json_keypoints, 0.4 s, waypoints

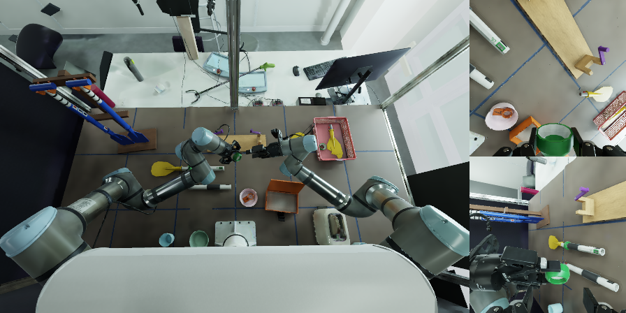R 467 -87 361, 1 87 -49, -1 -49 -87, 70. L 469 -15 321, -2 -49 -87, 73 -60 33, 50. Camera 152 -4 1276, 32 0 -95, -2 -100 -1
{"right": {"points": [465.6, -191.2, 419.8, 467.7, -64.7, 399.7, 466.6, -108.9, 321.7]}, "left": {"points": [470.6, 44.0, 425.0, 494.1, -36.2, 332.0, 443.0, 6.1, 309.1]}}

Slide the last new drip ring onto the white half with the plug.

{"right": {"points": [465.8, -193.8, 420.5, 468.2, -67.3, 400.3, 467.1, -111.6, 322.2]}, "left": {"points": [471.0, 43.4, 426.3, 467.8, -28.3, 328.9, 470.4, -2.8, 314.5]}}
